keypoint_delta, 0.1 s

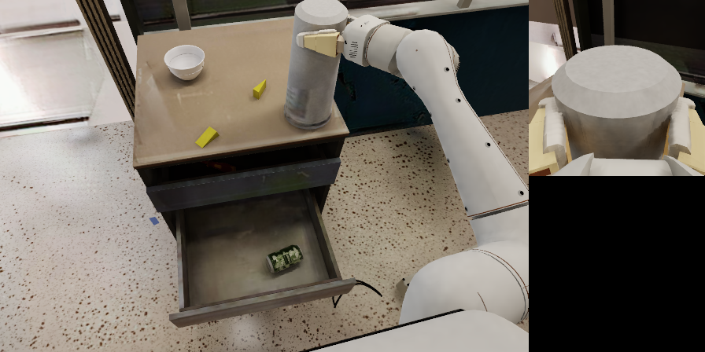R 128 403 690, -59 20 78, 80 0 60, 120. Camera 669, 0 82 57, 100 0 0

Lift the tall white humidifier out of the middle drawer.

R501502500530502522468502475
